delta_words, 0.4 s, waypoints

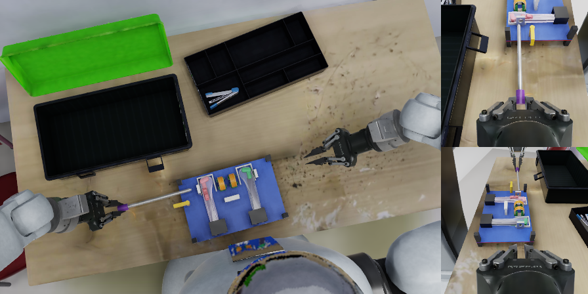R 211 1214 217, -72 68 -16, -24 -2 97, 13. L -248 1296 109, 49 86 14, 26 0 -97, 16. Camera 1343, 0 98 20, 100 0 0

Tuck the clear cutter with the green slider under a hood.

R right 8 near 2 tipnear 1 cw 3 close 1 L right 2 up 1 near 4 tipaway 0 close 16
